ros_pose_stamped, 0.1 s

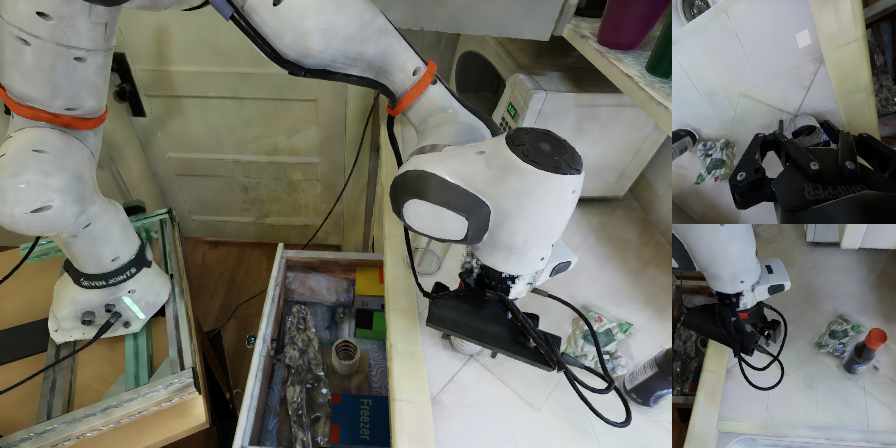R 507 -388 26, 3 -4 -100, -65 76 -5, 67. Camera 211 -565 555, 27 66 -70, 92 -38 0
pose: {position: {x: 0.5068, y: -0.3877, z: 0.0263}, orientation: {x: -0.347, y: 0.938, z: -0.026, w: 0.009}}
gripper: {position: 0.0673}

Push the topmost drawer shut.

pose: {position: {x: 0.5037, y: -0.3842, z: 0.0448}, orientation: {x: -0.345, y: 0.938, z: -0.021, w: 0.008}}
gripper: {position: 0.0674}
